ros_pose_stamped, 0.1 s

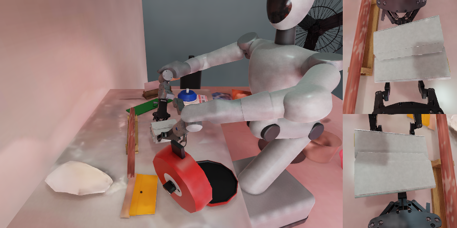R 561 -94 75, 28 59 -75, 95 -7 30, 0. L 567 35 80, 22 -62 -76, -95 4 -31, 57. Camera 762 745 646, -25 -82 -51, -95 30 -1
right_pose: {position: {x: 0.5613, y: -0.0945, z: 0.0752}, orientation: {x: -0.653, y: -0.671, z: -0.332, w: 0.112}}
right_gripper: {position: 0.0000}
left_pose: {position: {x: 0.5671, y: 0.0353, z: 0.0801}, orientation: {x: 0.613, y: -0.709, z: 0.326, w: 0.126}}
left_gripper: {position: 0.0567}

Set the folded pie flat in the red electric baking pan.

right_pose: {position: {x: 0.5500, y: -0.0482, z: 0.0927}, orientation: {x: -0.641, y: -0.677, z: -0.343, w: 0.119}}
left_pose: {position: {x: 0.5544, y: 0.0525, z: 0.0948}, orientation: {x: 0.601, y: -0.713, z: 0.334, w: 0.137}}
left_gripper: {position: 0.0564}
